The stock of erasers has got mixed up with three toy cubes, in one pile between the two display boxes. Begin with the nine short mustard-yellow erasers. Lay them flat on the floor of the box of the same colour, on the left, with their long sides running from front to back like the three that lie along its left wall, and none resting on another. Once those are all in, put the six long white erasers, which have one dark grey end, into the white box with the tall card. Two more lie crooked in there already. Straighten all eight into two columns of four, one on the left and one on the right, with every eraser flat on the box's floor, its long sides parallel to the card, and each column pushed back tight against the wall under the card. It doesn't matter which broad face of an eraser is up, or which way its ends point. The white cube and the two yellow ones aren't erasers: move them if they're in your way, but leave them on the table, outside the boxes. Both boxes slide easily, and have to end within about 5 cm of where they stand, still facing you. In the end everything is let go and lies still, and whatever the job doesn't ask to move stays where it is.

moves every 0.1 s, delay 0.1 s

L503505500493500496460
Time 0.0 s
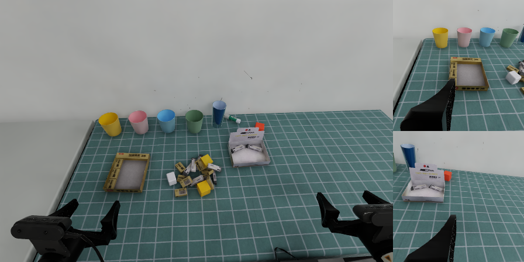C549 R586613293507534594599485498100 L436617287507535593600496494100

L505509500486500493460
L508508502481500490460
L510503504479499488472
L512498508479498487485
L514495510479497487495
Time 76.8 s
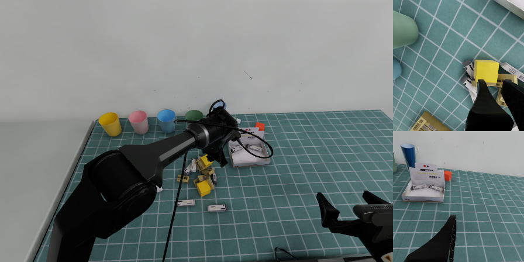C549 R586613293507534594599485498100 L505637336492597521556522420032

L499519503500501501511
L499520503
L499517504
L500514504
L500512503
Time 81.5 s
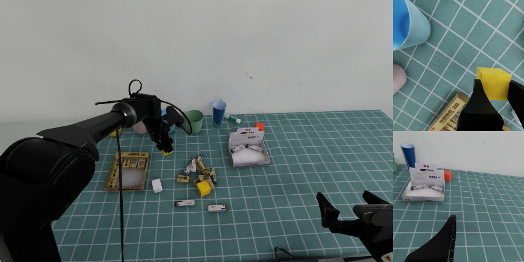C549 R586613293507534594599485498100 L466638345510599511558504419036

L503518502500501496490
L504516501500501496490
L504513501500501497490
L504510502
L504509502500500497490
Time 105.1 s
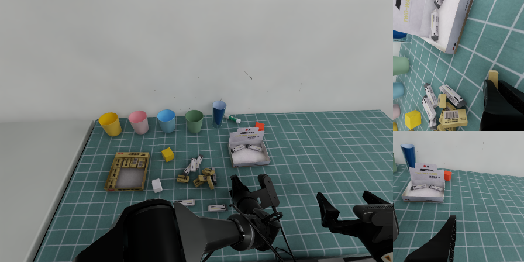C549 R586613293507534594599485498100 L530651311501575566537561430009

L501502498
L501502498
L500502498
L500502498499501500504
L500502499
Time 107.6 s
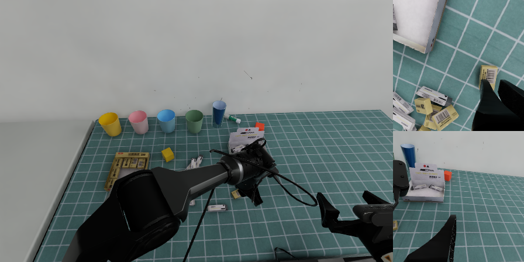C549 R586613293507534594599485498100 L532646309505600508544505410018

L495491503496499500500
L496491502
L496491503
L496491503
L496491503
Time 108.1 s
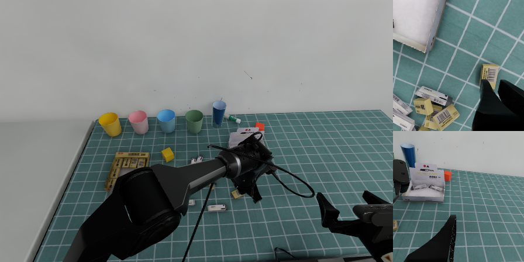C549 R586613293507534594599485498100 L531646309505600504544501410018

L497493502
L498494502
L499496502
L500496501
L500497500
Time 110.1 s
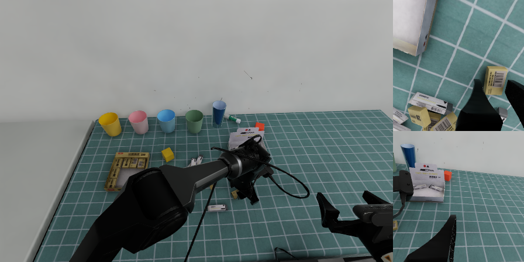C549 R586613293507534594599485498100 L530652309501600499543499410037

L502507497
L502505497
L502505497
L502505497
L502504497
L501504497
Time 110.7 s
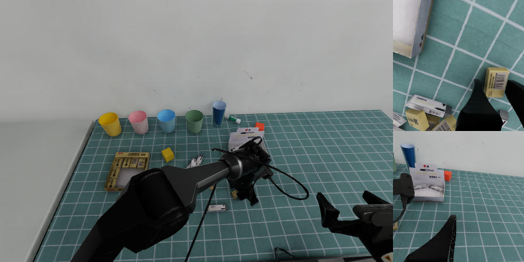C549 R586613293507534594599485498100 L530654309500600499542499409037

L500502498
hold
hold
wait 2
L499501500500500501478
L499501500500500501478
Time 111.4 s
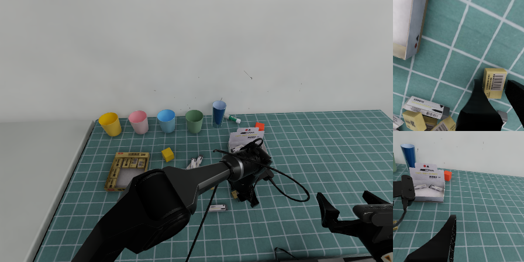C549 R586613293507534594599485498100 L530654308499600499542499409027

L499501500500500500488
L500500500500500500494
L500500500500500500495
L499500500500500500495
L494491503500499500505
L489481506500497500500
L475466509501489499500
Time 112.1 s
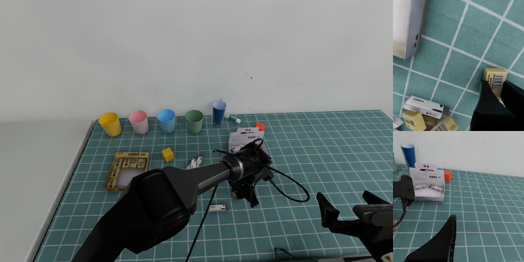C549 R586613293507534594599485498100 L530654308499600499542499409021

L463452511502482497500
L456456513501478497500
L455466513501478498500
L467480509500484499500
L466489508499485500500
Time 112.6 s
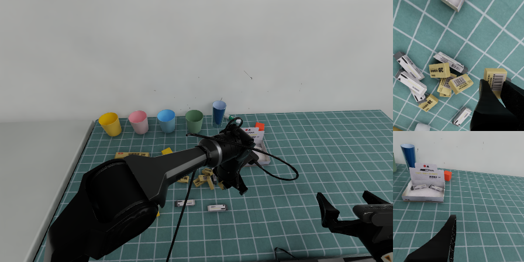C549 R586613293507534594599485498100 L516640311501600500559499419021

L463493509499485501500
L457495510499483501500
L468495510500486500500
L469496510501487499500
L467496510501486498500
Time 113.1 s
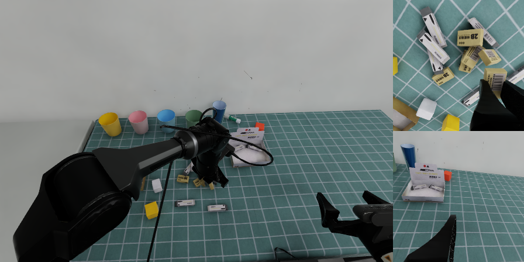C549 R586613293507534594599485498100 L502638312498600497573499432021

L460496511502484498500
L469496511502486498500
L470496510502486498500
L466497511502486499500
L460497511501484499500
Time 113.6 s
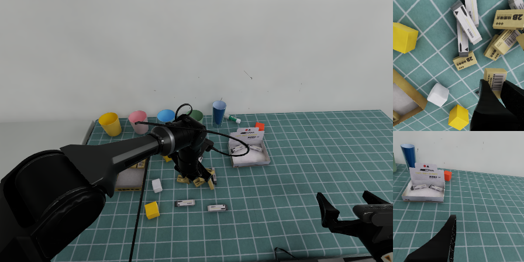C549 R586613293507534594599485498100 L488638314498600497583500445021

L469497510501487499500
L468496510502487498500
L465496510502485498500
L459497511502483498500
L469497509502486498500
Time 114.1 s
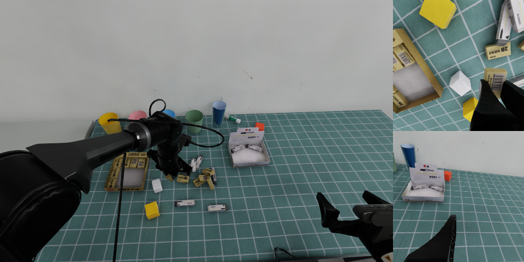C549 R586613293507534594599485498100 L472638317498600497593500462021

L470497508502487498500
L466496509502486498500
L460496510502483499500
L469497509502487499500
L469498508502487499500
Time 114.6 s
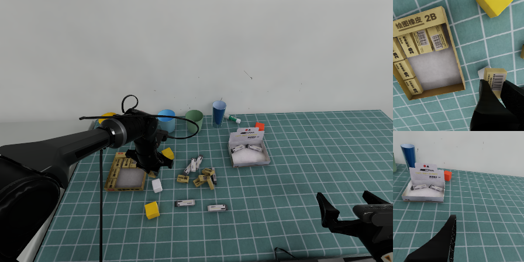C549 R586613293507534594599485498100 L459638318499600497597500477021

L465498509502486499500
L458498510502483499500
L468498508502487499500
L470502508502490498500
L471506508502492498500
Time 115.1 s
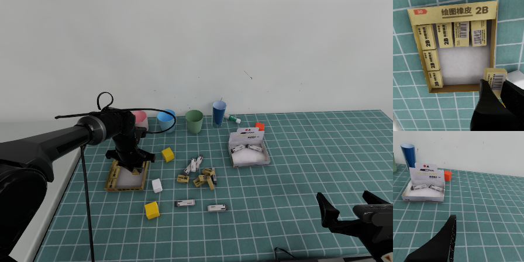C549 R586613293507534594599485498100 L446638321499600497600501494021

L470508508502493499500
L472509507501494499500
L482507505500496499500
L486507504
L488508504
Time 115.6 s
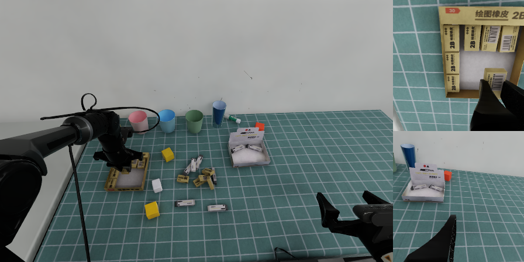C549 R586613293507534594599485498100 L436641322500600498600500501021

L488508505
L489507504
L490507503
L491506503
L491506503
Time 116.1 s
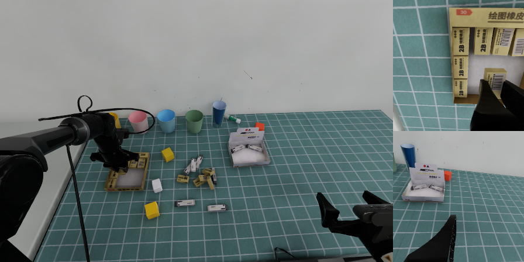C549 R586613293507534594599485498100 L432644323500600498600500501021

L491506503
L494505502
L496503502
L498502502
L498501502
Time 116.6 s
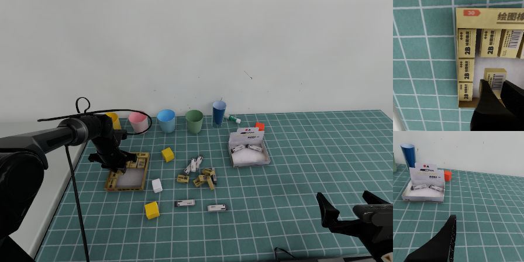C549 R586613293507534594599485498100 L430645323500600498600500501021

L498501502
L498501502
L498500502
L499500501
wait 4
L500503500
L500506500501500500500
L500508500502500499500
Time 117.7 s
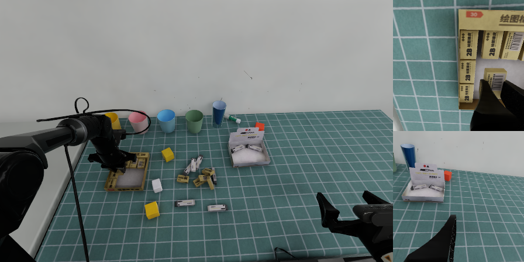C549 R586613293507534594599485498100 L430646324501600499600499502021

L500509499
L501510499501499499500
L501510499501499499500
L500510499
L500510499501499499500
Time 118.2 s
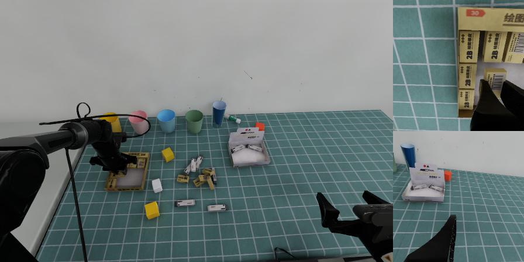C549 R586613293507534594599485498100 L430650324502600501600498503021

L500510499502499499500
L501510499
L501507502
L500504505
L500502505
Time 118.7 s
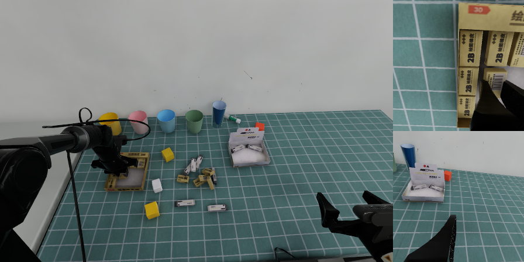C549 R586613293507534594599485498100 L430653324503600503600497504021

L500500506
L500499505
L500499503
L500499503
L500499503
L500499503
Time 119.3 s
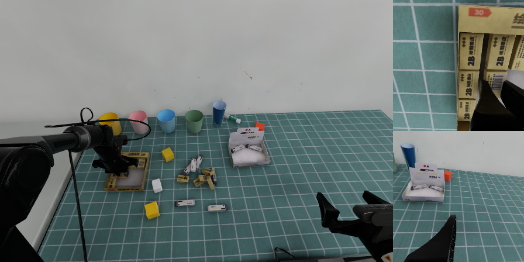C549 R586613293507534594599485498100 L430654325503600503600497504021

hold
hold
hold
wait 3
L500499499500500499514
L500499499500500499508
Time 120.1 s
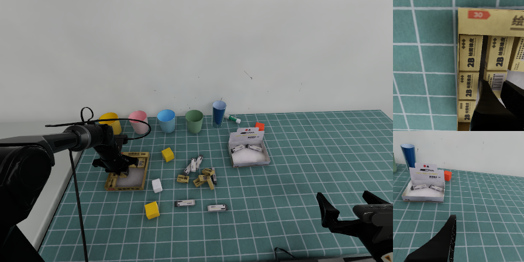C549 R586613293507534594599485498100 L430654326503600503600497504023

L501487499
L502476498
L511471497501500498500
L520472495503499497500
L532477493503498495500
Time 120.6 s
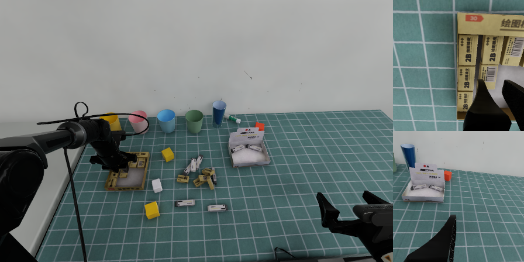C549 R586613293507534594599485498100 L431648326505600504600495504029

L541481491504497494500
L541486488503496494500
L542492487502496494500
L543496488503496494500
L546499489504496493500
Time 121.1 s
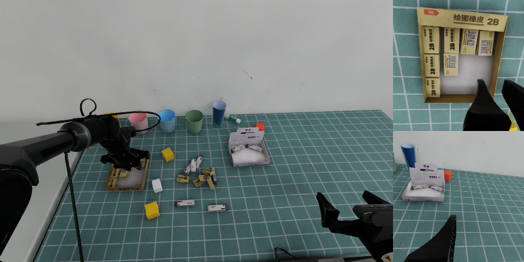C549 R586613293507534594599485498100 L448641323512599509599487507029

L535500492504497495500
L535499493504497495500
L537499493504496494500
L544499491505496493500
L534499493504496495500
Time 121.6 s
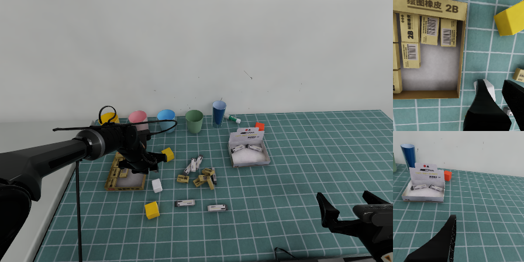C549 R586613293507534594599485498100 L461641321518597514598481510029

L535499493504496495500
L537499492504496494500
L543499491505497494500
L533499493504498495500
L533499493504497495500
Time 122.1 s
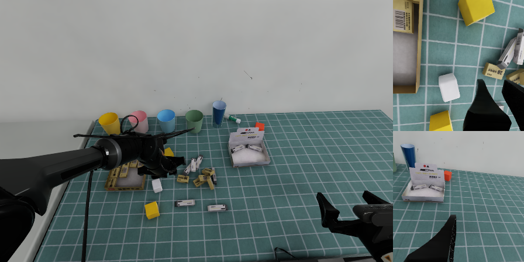C549 R586613293507534594599485498100 L477641318525595520595472513029

L536500492504497495500
L542501491505497495500
L532502492504498496500
L530502494503499497500
L528502495
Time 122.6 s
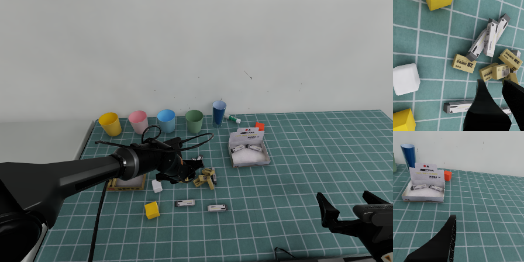C549 R586613293507534594599485498100 L493640316530592526592465516029

L528502495
L525500496502499499500
L521499497
L518499498
L514499498
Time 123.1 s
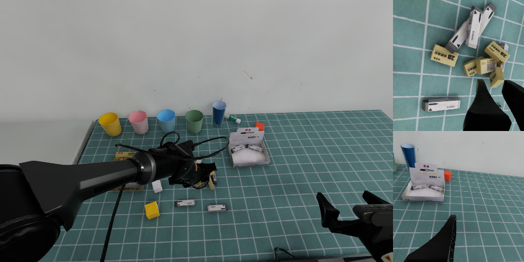C549 R586613293507534594599485498100 L502641314530591528592464517029

L512500498
L510501497
L510501497
L510501497
L508501497
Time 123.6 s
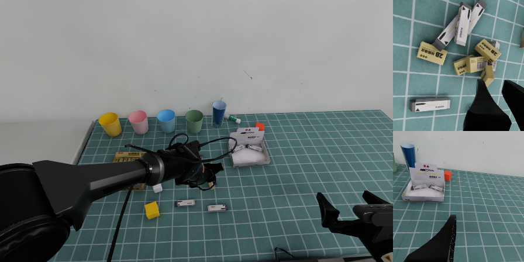C549 R586613293507534594599485498100 L505640314531591528592464517029

L505501497
L502501497
L501501498
L501501498
L501501498
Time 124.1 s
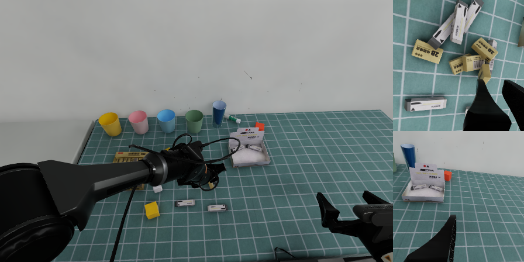C549 R586613293507534594599485498100 L507640314531591528592464517029

L501501498
hold
hold
hold
hold
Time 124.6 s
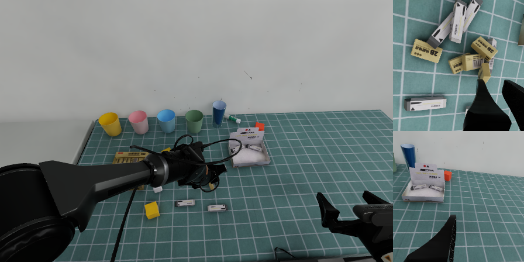C549 R586613293507534594599485498100 L507641313530591528592464516029

L500502502493502498500
L499504505486505497500
L499506506481506496500
L498506506479507496500
L501509503483506497500
L502510502488504497500
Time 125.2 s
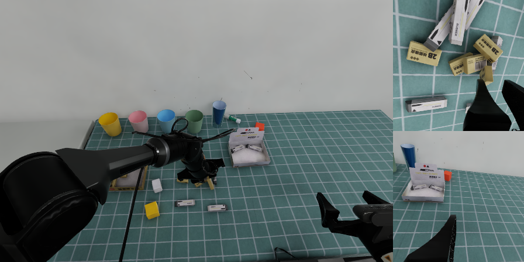C549 R586613293507534594599485498100 L507643315534594508592465517029

L503510501492502498500
L503508502494501498500
L503506502496501498500
L502506502497500498500
L503506502
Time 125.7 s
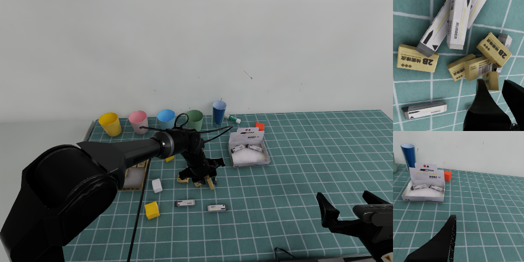C549 R586613293507534594599485498100 L508647315536593497592465517029

L503505502
L502502503
L501500503
L500500503
L500500503
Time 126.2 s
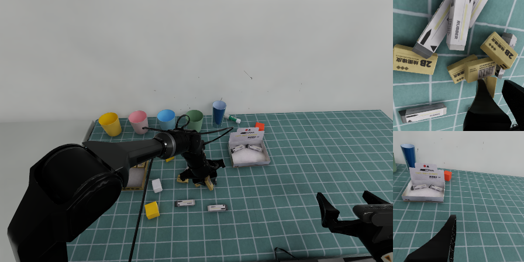C549 R586613293507534594599485498100 L509648315536593496592465517029

L500500502
L500500502
hold
hold
hold
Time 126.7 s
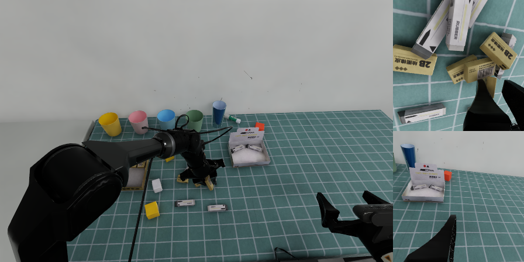C549 R586613293507534594599485498100 L509648315537593496592464518029

hold
L500500501501500500478
L500500501501500500478
L500500500501500500490
hold
